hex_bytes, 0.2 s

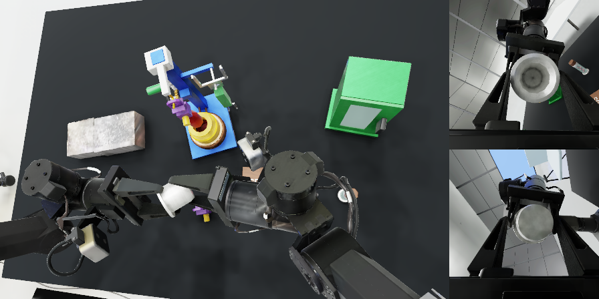R -170 433 21, -98 9 18, 2 93 -38, 56. L -197 431 8, 99 -15 -6, 10 86 -50, 56. Camera 703, -23 96 18, 97 23 0

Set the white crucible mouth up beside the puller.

8047F57BF80080080063080180B8037FC7F77F5D6A
